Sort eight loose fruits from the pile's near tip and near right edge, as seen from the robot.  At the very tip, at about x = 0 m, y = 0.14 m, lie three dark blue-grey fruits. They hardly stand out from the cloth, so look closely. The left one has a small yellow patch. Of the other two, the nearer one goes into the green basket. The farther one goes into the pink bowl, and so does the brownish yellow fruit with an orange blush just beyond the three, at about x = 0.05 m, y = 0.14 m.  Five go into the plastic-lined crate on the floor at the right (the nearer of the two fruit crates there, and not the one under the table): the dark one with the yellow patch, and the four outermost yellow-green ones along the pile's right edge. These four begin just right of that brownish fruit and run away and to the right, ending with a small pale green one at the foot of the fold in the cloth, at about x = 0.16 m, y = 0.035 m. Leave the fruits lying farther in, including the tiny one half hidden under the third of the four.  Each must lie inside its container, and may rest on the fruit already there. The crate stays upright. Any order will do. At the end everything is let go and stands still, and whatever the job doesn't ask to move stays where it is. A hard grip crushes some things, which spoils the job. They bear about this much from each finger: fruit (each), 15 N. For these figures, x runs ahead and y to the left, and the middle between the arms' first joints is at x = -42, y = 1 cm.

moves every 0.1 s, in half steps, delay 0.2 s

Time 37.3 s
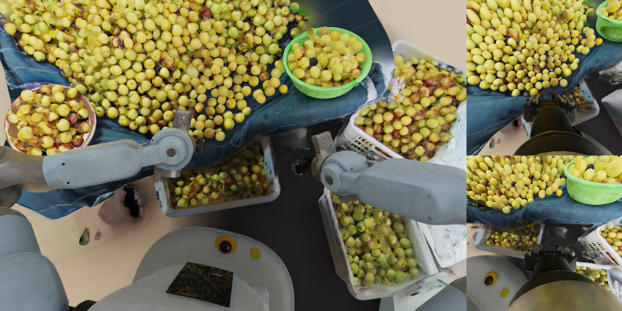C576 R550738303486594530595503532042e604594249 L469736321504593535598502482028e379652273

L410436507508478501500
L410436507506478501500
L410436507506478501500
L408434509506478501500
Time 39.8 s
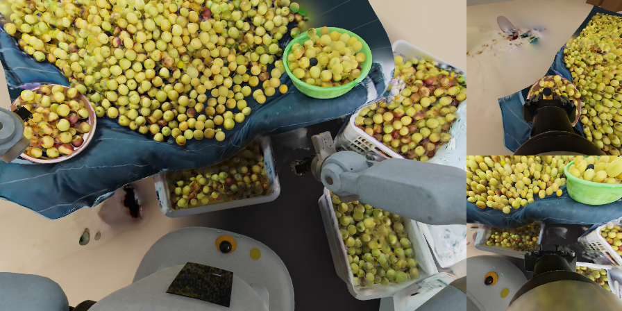C576 R550738303486594530595503532042e604594249 L355703327457582539567500574028e348599228

hold
L493516509
L488528516
L486530514
L486522512
L490518512
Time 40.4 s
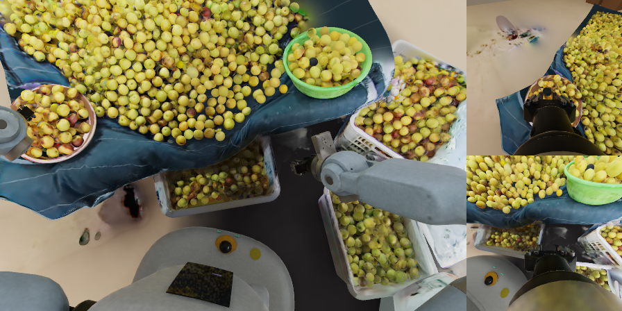C576 R550738303486594530595503532042e604594249 L354706328457582539568500574028e348601230

L491514510
L493512507
L493510507
L495512507
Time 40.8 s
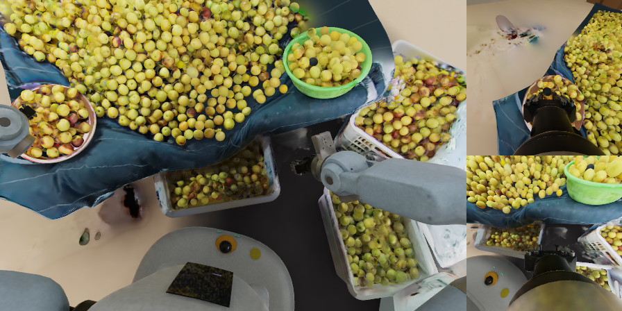C576 R550738303486594530595503532042e604594249 L353710331457582539567500574028e348603233

L495512507
L495510505
L496504503
hold
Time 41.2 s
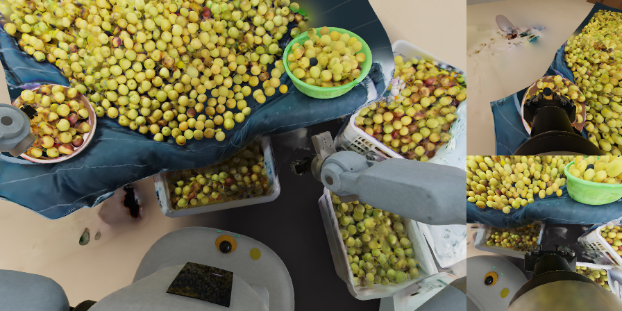C576 R550738303486594530595503532042e604594249 L352712332457582539567500574028e348604234

hold
hold
L500500500500500500514
L500500500500500500514
L513482492500500500510
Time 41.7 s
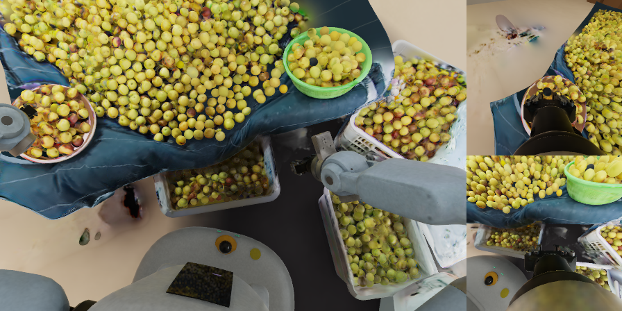C576 R550738303486594530595503532042e604594249 L352712332457582539567500574029e348604234

L526462486
L549448490500508498500
L566448497498518498500
L581446499496522499500
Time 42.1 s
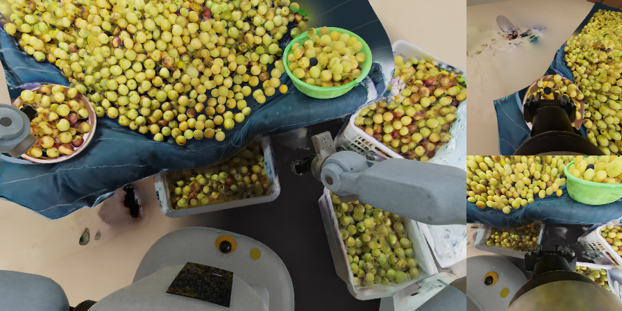C576 R550738303486594530595503532042e604594249 L355708330457582538568501573040e348603232

L589442501496522499500
L578450503498520498500
L563460504498516498500
L533478501498508498500
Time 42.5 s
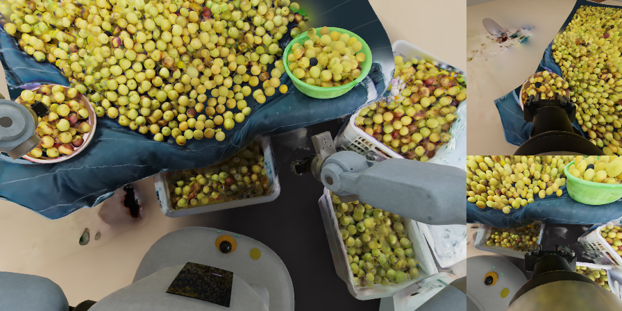C576 R550738303486594530595503532042e604594249 L372696330464583542579503561040e347602231

L513490504
hold
hold
hold
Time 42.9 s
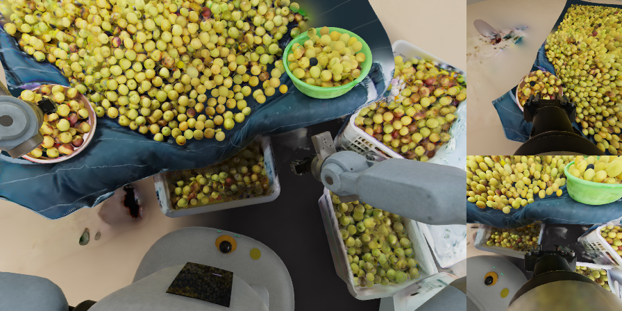C576 R550738303486594530595503532042e603594250 L376694330466584542582504558040e347603231

R482500515502494500500e488502516
R433502551506476497500e458512552
R362506588510458498500e420526592
R298504600512448502500e390540607
R266504581511448504500e377548601
R280500553509458507500e387546577
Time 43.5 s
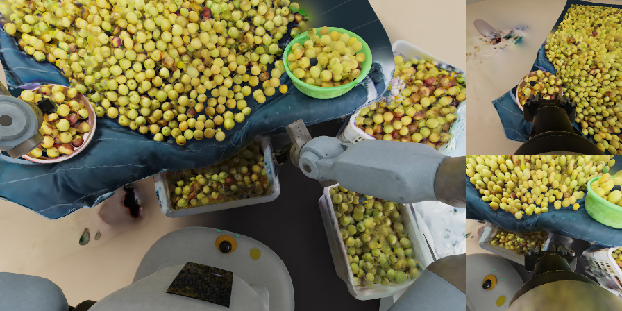C576 R530739315481593531585501552042e593597261 L376694329466584542581503558040e347602231

R352498526505474507500e424532545
R443500511503490504500e470514515
R495502507
hold
